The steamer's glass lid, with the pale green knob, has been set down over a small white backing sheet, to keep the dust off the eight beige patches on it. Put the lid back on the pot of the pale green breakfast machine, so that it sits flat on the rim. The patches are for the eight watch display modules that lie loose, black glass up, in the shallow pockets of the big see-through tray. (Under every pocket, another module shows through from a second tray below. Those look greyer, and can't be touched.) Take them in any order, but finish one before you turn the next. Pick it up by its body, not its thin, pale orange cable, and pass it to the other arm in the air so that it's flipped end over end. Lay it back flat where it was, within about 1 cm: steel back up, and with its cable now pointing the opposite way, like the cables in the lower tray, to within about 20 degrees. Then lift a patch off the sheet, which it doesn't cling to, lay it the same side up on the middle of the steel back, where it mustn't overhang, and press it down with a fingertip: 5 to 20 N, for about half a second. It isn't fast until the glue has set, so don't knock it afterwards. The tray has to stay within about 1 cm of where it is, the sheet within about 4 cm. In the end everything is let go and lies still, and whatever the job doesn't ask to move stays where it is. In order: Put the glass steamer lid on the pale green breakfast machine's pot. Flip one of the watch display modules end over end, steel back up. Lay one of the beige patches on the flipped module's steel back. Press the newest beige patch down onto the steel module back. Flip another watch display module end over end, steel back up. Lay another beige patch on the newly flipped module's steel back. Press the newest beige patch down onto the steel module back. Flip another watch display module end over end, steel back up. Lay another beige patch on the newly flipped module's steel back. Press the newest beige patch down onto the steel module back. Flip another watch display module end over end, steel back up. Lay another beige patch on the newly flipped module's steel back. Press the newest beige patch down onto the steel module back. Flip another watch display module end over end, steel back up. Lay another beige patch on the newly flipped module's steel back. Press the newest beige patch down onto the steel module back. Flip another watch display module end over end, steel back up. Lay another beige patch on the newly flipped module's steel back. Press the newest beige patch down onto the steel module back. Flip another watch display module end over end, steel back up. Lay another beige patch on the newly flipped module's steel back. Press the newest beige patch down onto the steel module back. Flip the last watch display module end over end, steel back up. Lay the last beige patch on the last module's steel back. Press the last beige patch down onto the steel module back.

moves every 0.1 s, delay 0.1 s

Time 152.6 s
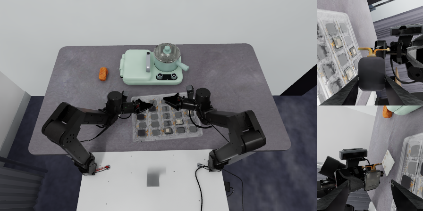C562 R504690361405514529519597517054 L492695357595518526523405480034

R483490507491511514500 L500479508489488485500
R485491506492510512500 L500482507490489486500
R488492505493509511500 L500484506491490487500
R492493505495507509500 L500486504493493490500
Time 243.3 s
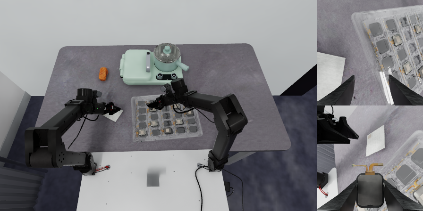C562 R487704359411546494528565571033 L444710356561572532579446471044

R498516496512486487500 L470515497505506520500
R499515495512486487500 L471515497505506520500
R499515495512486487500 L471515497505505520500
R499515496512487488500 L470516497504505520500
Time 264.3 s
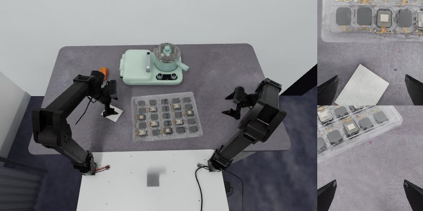C562 R586702359443579522537500593087 L446705359541591505513500401086

done
